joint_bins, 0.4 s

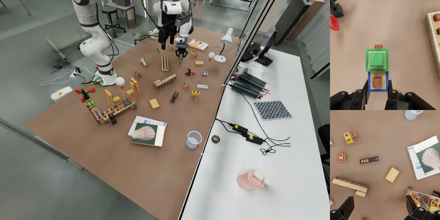R joints -3 0 6 -89 -3 91 9, 560 -501 475, 5 -6 -100, -7 -100 6, 89. L joints -26 30 -18 -118 8 158 25, 466 70 58, 8 -23 -97, -95 -31 0, 32. Camera 865 -1173 860, -23 55 -80, 89 46 6

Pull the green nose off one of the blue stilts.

128 125 128 121 135 131 132 158 126 122 129 123 129 132 125 0
